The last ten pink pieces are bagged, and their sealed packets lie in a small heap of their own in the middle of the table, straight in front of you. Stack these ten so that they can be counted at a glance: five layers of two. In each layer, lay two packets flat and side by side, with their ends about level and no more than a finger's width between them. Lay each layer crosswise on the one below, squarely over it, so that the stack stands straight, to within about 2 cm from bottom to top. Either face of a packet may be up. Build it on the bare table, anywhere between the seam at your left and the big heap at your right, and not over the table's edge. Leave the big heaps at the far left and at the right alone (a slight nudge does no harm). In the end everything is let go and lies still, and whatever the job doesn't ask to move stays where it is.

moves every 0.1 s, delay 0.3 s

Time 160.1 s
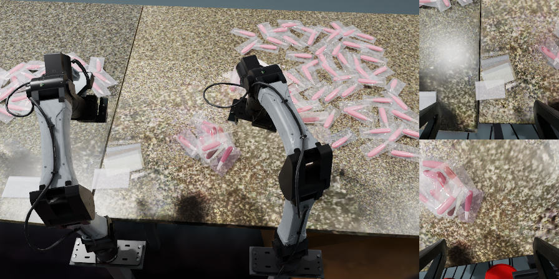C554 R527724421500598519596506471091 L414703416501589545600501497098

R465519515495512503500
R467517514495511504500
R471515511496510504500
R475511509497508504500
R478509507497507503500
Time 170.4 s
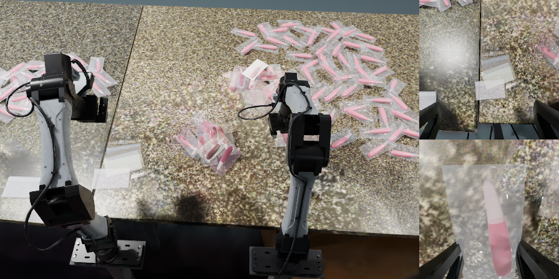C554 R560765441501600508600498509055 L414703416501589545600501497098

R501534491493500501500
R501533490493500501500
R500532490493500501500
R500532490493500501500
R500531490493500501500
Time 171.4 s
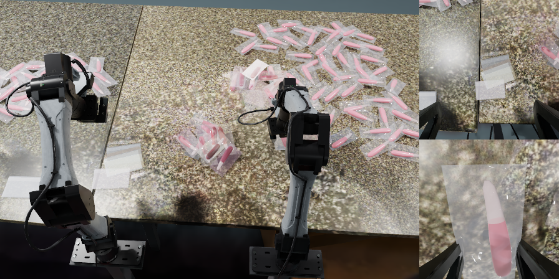C554 R560770441501600508599498510055 L414703416501589545600501497098

R500512495497500501500
R500503499
hold
hold
R500499500500500500516
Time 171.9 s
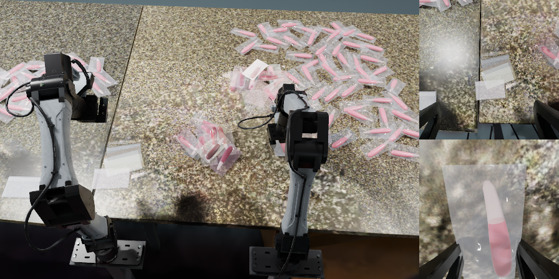C554 R560776439501600502599499510055 L414703416501589545600501497098

R500499500500500500516
R500499500500500500509
hold
hold
hold
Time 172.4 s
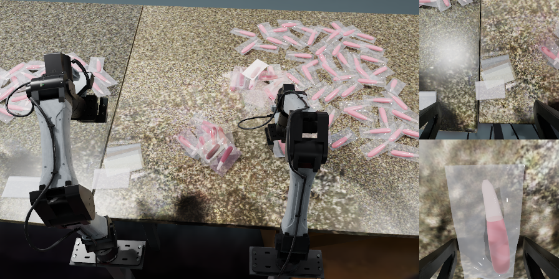C554 R560776439501600502599499510070 L414703416501589545600501497098

R500494501
R500489503
R500477506
R500465511
R496452513504505500521
R492444510505510500521
R480449507506516500510
R468455504507519500500
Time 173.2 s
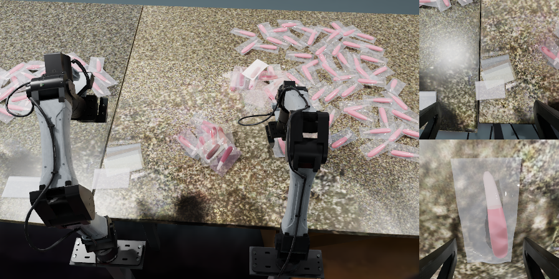C554 R560771438501600498599499510075 L414703416501589545600501497098

R462461502507518500500
R458468500506520500500
R458473499506522500500
R458476497506522500500
R456477496506522501500
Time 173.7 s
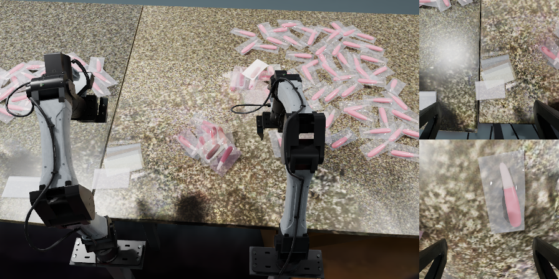C554 R552760436501600496600499495090 L414703416501589545600501497098

R455479493506523501500
R458481492505522501500
R457483490504522501500
R458485489503522501500
R460485490503521502500
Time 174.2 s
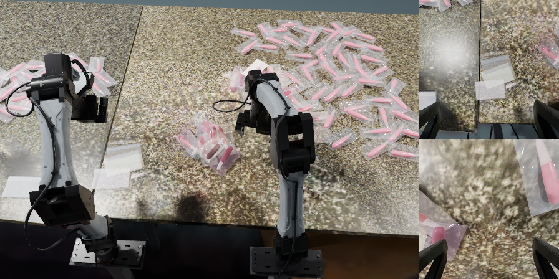C554 R533757434501600498596498471090 L414703416501589545600501497098

R464485493503520502500
R469485495503518502500
R473485498504515502500
R476487499503512502500
R480489500503510502500
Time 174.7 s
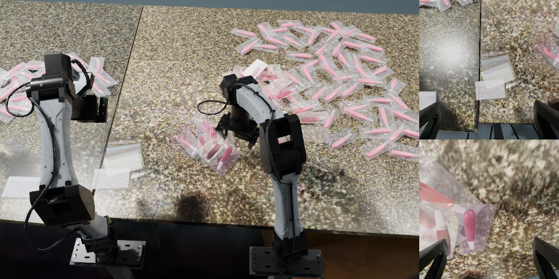C554 R520757429502600497588497453090 L414703416501589545600501497098

R482490500503508502500
R483492500502507502500
R483492500502506502500
R483492501502506501500
R484494500501505501500
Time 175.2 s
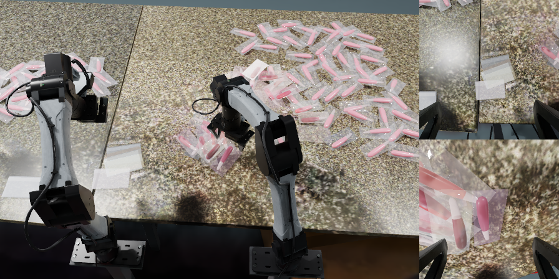C554 R514755428501600498582498443090 L414703416501589545600501497098

R486495500501504501500
R489496501501503501500
R491496501
R492496501
R492496501
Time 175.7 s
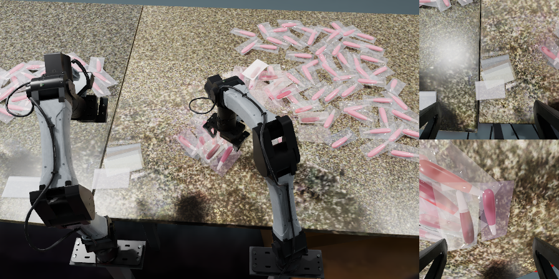C554 R511755427501600499579499439090 L414703416501589545600501497098

R492496501
R493496501
R496497501
hold
hold
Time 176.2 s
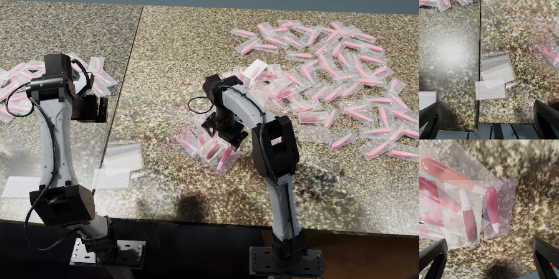C554 R509754427500600499578500438090 L414703416501589545600501497098

hold
hold
R486505495505503504500
R473509491511505507500
R477507485508505506500
R481506485509507507500
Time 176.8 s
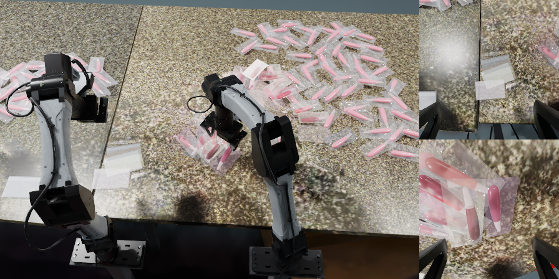C554 R508754428499600501578501437090 L414703416501589545600501497098

R482510493514509510500
R490515493510507507500
R498516492504505503500
R503512498503504502500
R504511500502503501500
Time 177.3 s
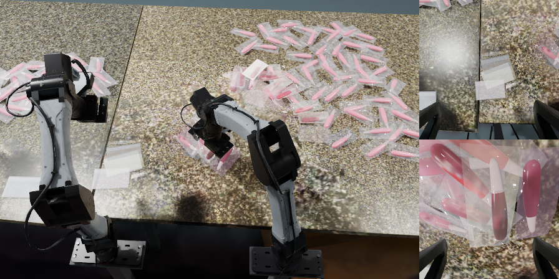C554 R496762426489598516573519435090 L414703416501589545600501497098

R504510499
R504511500
R504512499
R505514498
R506513497
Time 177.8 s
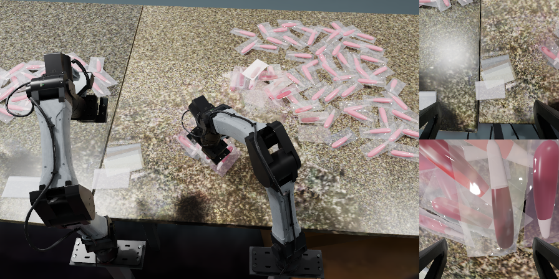C554 R494767426486597520570524433090 L414703416501589545600501497098

R505511498
R506510497
R506509498
R505508498500500499495
R506508497500500498495
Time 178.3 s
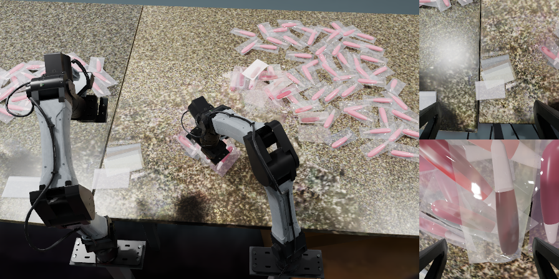C554 R494768427486597520570524433090 L414703416501589545600501497098

R506508496499500498490
R507508496499500498490
R505506497500500498490
R504503499500500499490
R503501501500500499490
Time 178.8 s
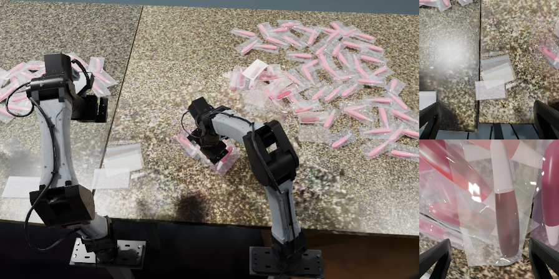C554 R494769427486597520570524433080 L414703416501589545600501497098

R503500502501500499490
R502496501501500499490
R502492501501500499490
R502480501501500499490
R503468502501500500490
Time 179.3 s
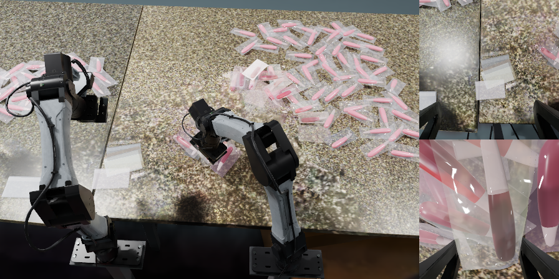C554 R495771426487597519570523432061 L414703416501589545600501497098

R503453508503500501495
R502441514506500504495
R501448515508500505495
R499460514508500505505
R497473509506499503500
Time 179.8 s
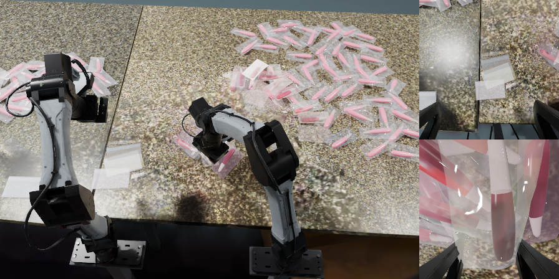C554 R497767423491599513571515431056 L414703416501589545600501497098

R497479506504499503500
R497479507505499503500
R497479507505499503500
R498481506504499503500
R499486504503500502500
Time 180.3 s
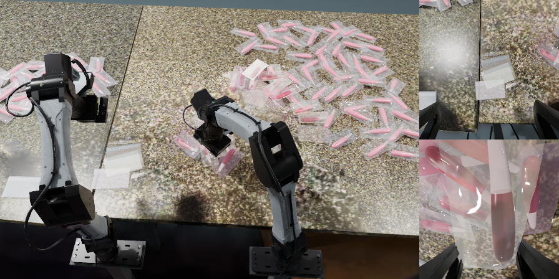C554 R498761425490598516570518431056 L414703416501589545600501497098

R500493502
hold
hold
hold
R513501501498493499500
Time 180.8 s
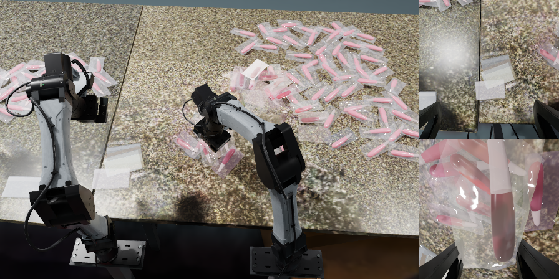C554 R497755427487597520570523433056 L414703416501589545600501497098

R526501502496486497500
R535500503494479497500
R536499504494474497500
R533499504495471497500
R533503503495470497500
R533507503495469496500
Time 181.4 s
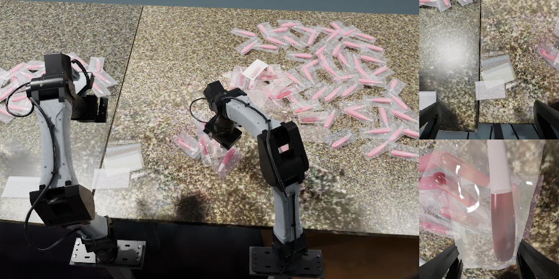C554 R508755428490599513578515439056 L414703416501589545600501497098

R534510503494469495500
R534514504494469494500
R534520504493469494500
R536526503493470492500
R537529503494470491500
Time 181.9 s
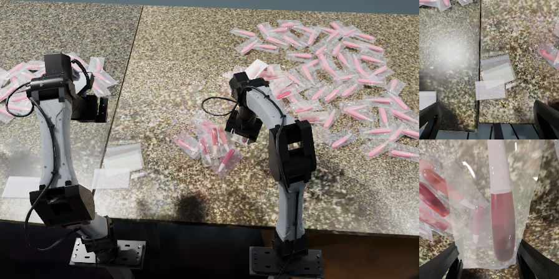C554 R526752430493600505595508469056 L414703416501589545600501497098

R532536502494471491500
R527542499494473491500
R518542495493479492500
R512542490492486494500
R507539491493493496500
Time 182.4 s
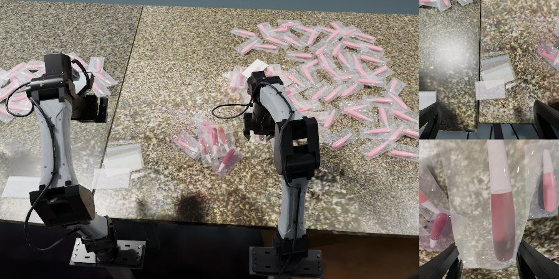C554 R538756433500600503600500499056 L414703416501589545600501497098

R505538491493496497500
R505535490492498498500
R504533490493499498500
R504531490493500499500
R504531490493500499500
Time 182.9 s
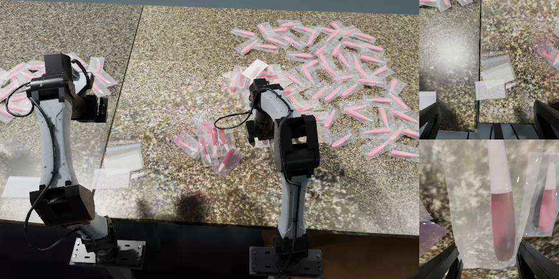C554 R542765433505600502599495513056 L414703416501589545600501497098

R505530490493500499500
R505530489494500499500
R505528489494500499500
R505526489493499499500
R504523490493499499500
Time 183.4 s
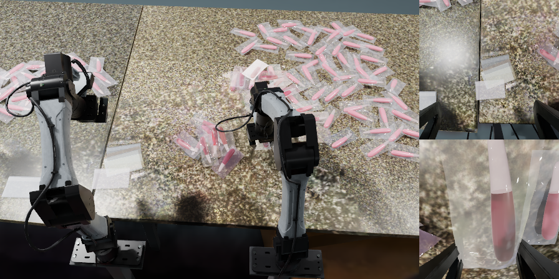C554 R543768434505600502599495513056 L414703416501589545600501497098

R502522490494499499500
R501521490494500499500
R501521490494500499500
R501521490494500499500
R501518491495500499500
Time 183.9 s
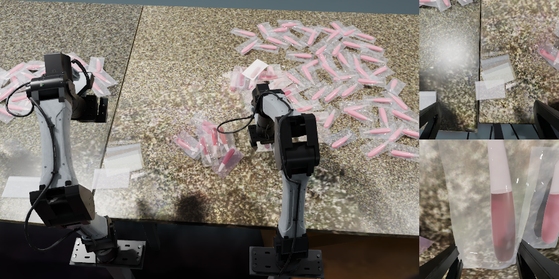C554 R544770433505600501599495514056 L414703416501589545600501497098

R500511494497500499500
R500503498
hold
hold
R499500500500500500514
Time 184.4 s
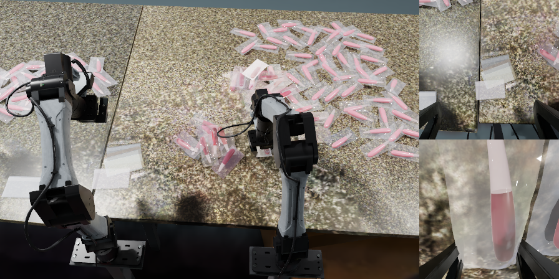C554 R544775431506600496599495514056 L414703416501589545600501497098

R499500500500500500505
hold
hold
hold
hold
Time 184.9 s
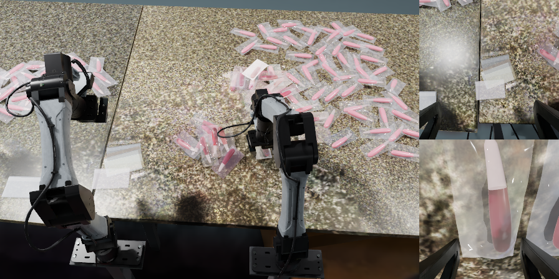C554 R544775431506600496599494514063 L414703416501589545600501497098

R500495502
R499490503
R499478505
R499466510
R496456513504506501529
R493452511505511501529
R483456506506519501515
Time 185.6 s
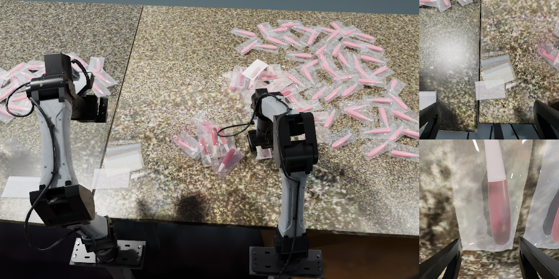C554 R545771430507600493599494514061 L414703416501589545600501497098

R473460504508523502500
R462466500508526502500
R458468498509528503500
R456472498509530504500
R457474497509530504500
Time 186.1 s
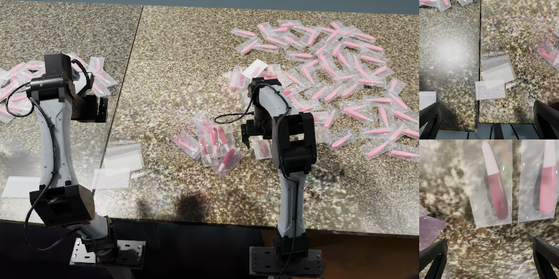C554 R541762430507599491600493498090 L414703416501589545600501497098

R456476496508531505500
R457476496507530505500
R467476499507524505500
R471478499507521505500
R474480499506519505500
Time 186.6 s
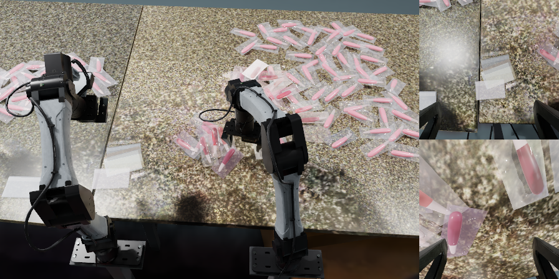C554 R525760427507600494594491467090 L414703416501589545600501497098

R474480498505517505500
R475480499505514505500
R481481502505510505500
R483482502505509505500
R484483502504508505500
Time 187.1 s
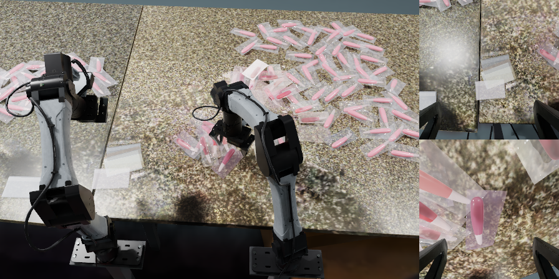C554 R516759425505600495584493447090 L414703416501589545600501497098

R483483501504508504500
R482483501504507504500
R482484501504507504500
R484485501503506504500
R487486501503505504500
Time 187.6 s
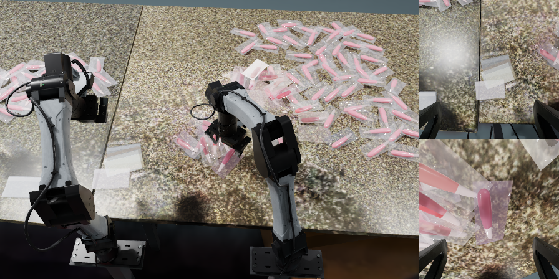C554 R512758424504600496578495438090 L414703416501589545600501497098

R490487501503503504500
R491488501502502504500
R492488500502501504500
R492488500502501503500
R492488500502500503500
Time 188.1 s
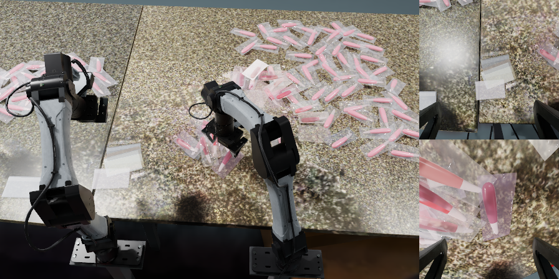C554 R510758424503600497575496434090 L414703416501589545600501497098

R493488502502500503500
R495490501502500503500
R498492501
R499494500
R500495500
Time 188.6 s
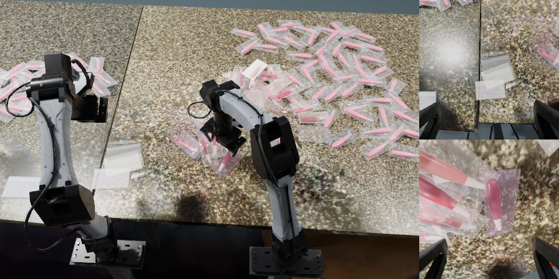C554 R508757424501600498575498433090 L414703416501589545600501497098

R500496500
hold
hold
hold
hold
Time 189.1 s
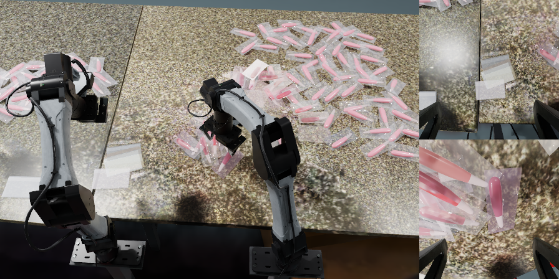C554 R508755424500600499574500433090 L414703416501589545600501497098

R499506488501500499495
R497511476501500498495
R497522467501499497492
R499532467501500495495
R505529477500501494500
R509530485499502494500
R509531494501502495500
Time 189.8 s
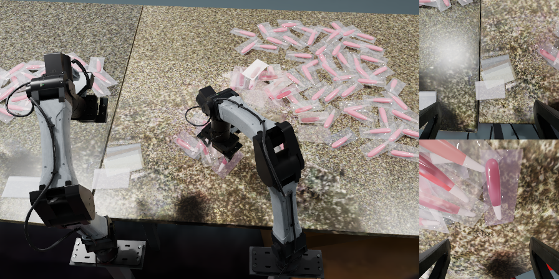C554 R505757417498600502576503435082 L414703416501589545600501497098

R510531495501501495500
R510529494499501494500
R510526495499500495500
R509527496499500495500
R510528495497500494500
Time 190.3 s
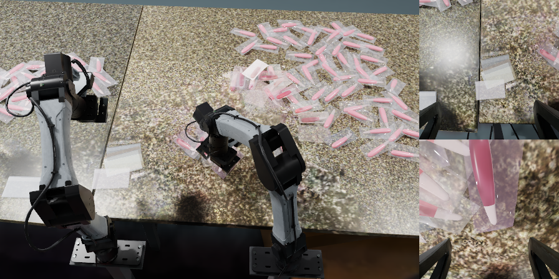C554 R504767413499600504575503434081 L414703416501589545600501497098

R510527495497500494500
R510528496497500494500
R510530494496500494500
R510528494496500493500
R510525495495500493500
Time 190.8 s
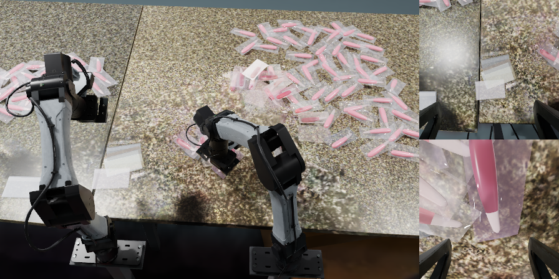C554 R504770414498600507575506434081 L414703416501589545600501497098

R510523495496500494500
R510520495496500494500
R509518495497500495495
R510519495497500494495
R510519495497500494490
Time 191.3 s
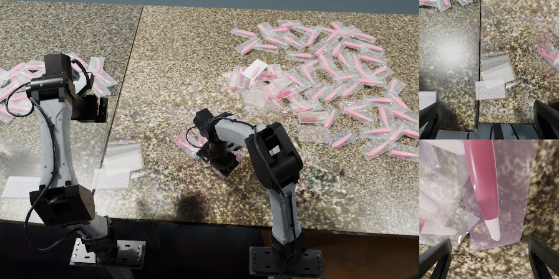C554 R504773414499600506575504434081 L414703416501589545600501497098

R509517495497500495490
R510516494496500495490
R511515493496500494490
R510509493496500494490
R510503494496500494490
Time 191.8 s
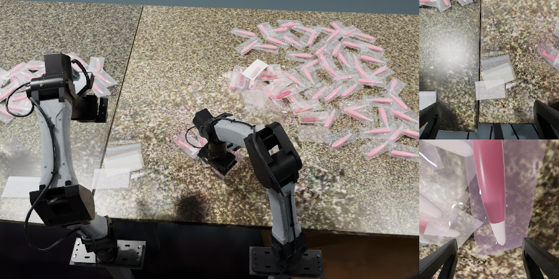C554 R503774415499600507575505435067 L414703416501589545600501497098

R511486494496500495490
R508469499498500497490
R504448510502500500494
R502433518506500503500
R501446518508500505500
